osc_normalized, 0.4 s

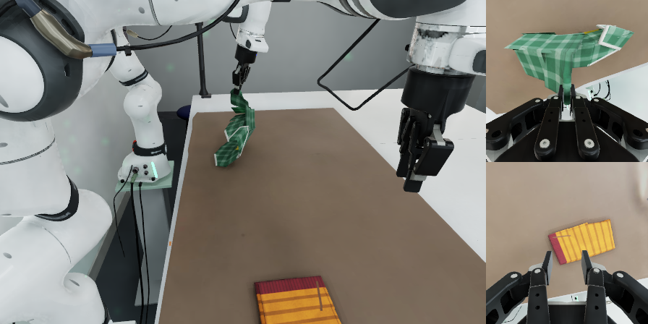R 580 -418 340, 0 0 -100, -27 -96 0, 40. L 361 336 260, -24 7 -97, -40 -91 3, 12. Camera 297 -800 595, 7 87 -49, 100 -8 0

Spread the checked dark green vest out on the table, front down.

[0.000, 0.000, 0.000, 0.000, 0.000, 0.000, 0.08, 0.002, 0.000, -0.013, -0.003, -0.006, 0.004, 1.00]
